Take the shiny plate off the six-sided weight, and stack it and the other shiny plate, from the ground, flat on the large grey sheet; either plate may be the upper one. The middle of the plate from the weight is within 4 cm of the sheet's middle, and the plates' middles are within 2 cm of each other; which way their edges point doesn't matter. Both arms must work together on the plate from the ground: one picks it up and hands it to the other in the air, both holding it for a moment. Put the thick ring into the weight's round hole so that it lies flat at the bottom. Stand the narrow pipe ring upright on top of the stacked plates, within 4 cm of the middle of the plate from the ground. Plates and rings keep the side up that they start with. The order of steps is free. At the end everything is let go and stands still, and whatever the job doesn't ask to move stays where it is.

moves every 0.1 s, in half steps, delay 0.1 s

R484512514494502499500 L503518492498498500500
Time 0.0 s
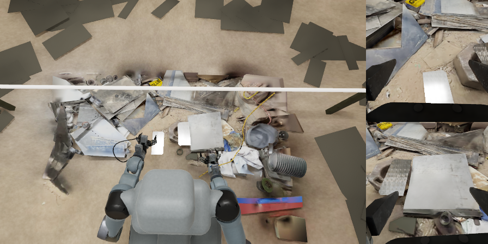C572 R546834310488557581599499516102e572759166 L441834339513558581599500484101e410779191

R468524528488502499500 L506536483494496501500
R450528542486502500500 L509554473492496501500
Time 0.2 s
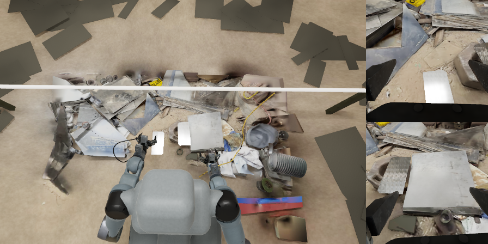C572 R544836311489560579599498515102e571762167 L441835339512558580599500485101e411779191

R448532546484502500500e490568563 L512560471490496501500e494498499
R448530546486502500500e495564568 L508560471490496501500e490496501
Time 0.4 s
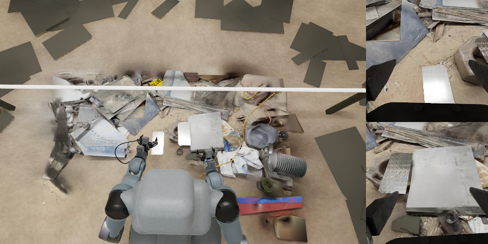C572 R539840316491566574599499513102e569769174 L442842335510562578599500487101e411779191

R448528546486502500500 L511558473492498501500
R446532546484502500500 L509560473492496501500
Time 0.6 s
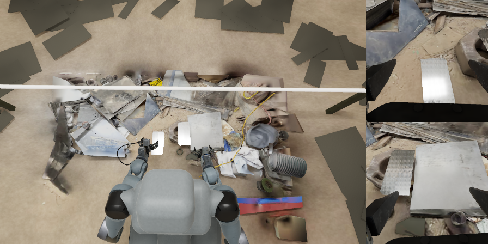C572 R535843319491569572599499513102e567774179 L442846333510563577599500488101e411779191

R446532548484502500500e480558582 L512562469490494501500
R450532548484504500500e575546628 L512560469490494501500e500502504
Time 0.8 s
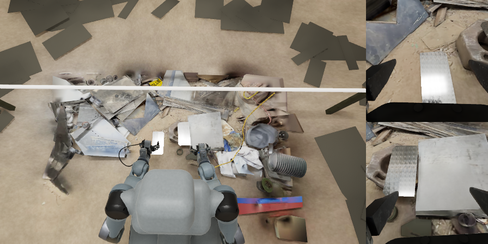C572 R530846323492574567599500511102e565780186 L443852331508566575599500489101e412779190

R448532548484502498500 L512560471490496501500e493502509
R450534546485498494500 L511560473492498501500
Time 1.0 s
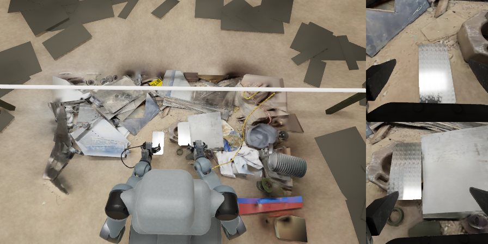C572 R526850327493578563600502508102e570785198 L444858328506568573600500492101e413780191

R444532547484498496500e536522646 L511560473492496501500
R450534546484500496500e515518637 L512562469490494501500
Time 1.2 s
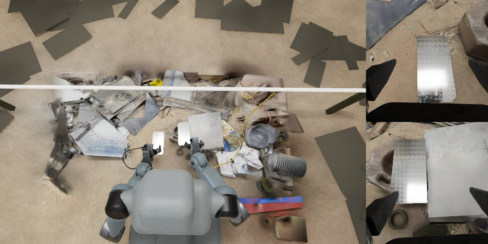C572 R520854330494582557600502508102e577787213 L445864325505570571600500493101e413780191

R453530551486500496500 L511558473492494501500e500506512
R456536549486500498500 L509560479492496501500e493508521
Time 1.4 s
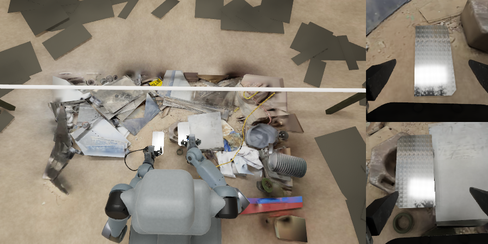C572 R514858336495586551600501507102e577789228 L446871322503573569600500496101e415781192

R458538545486502498500e474506597 L508560485492498501500
R471536539488502497500e477502586 L507552491494498501500
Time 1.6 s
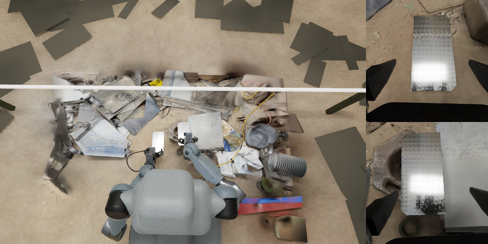C572 R510862339496588546600502506102e574790237 L447877320502575566600500496101e415782194

R476524531492500497500 L507540493
R487524523 L504530500498498500500e491508523
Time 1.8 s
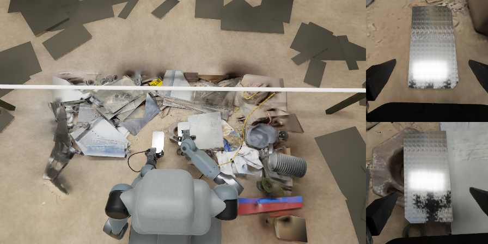C572 R508864342496589545600501506102e572791242 L447880319502576566600500497101e415783195

R492526517496500500500e506490545 L503526508e487508527
R498524514e518484549 L502518514
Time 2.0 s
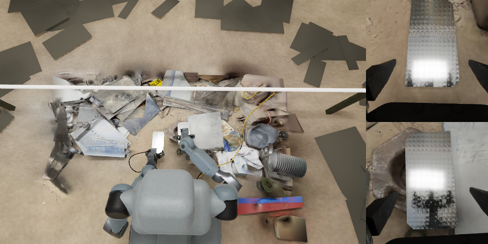C572 R505868344496591542600502506102e572790247 L448883320501576565600500498101e415784197

R504516517 L501516510
R501514510 L501514506
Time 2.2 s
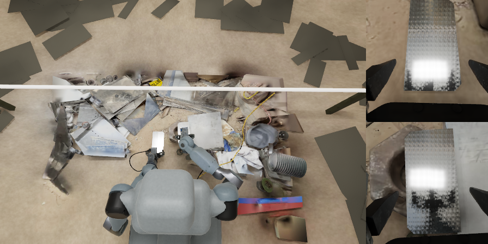C572 R506869345496591542600501506102e573789250 L447884321501576565600500498101e414784199

R497514508e512486536 L503512506
R497512510e517482544 L505512507e487504521
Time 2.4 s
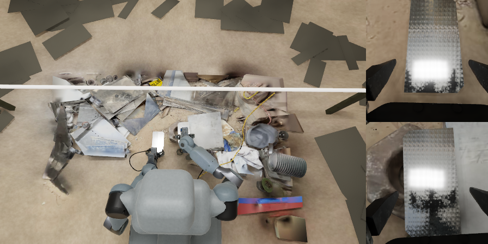C572 R505870345496591542600502506102e573788252 L447886321501576565600500498101e414785200

R502512512500500496500 L503512506498500500500e485504522
R501510508 L501510506
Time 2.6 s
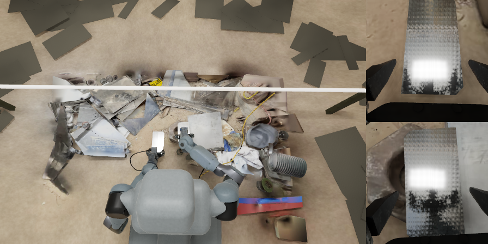C572 R505871347496591542600501506102e575787255 L448887322501576565600500498101e414785201

R498506504e507490523 L501504504
Re511488522
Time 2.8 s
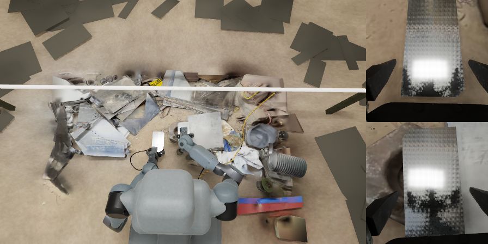C572 R505872347497591542600501505102e574787257 L448887323501576564600500498101e413786203

R505498505
hold
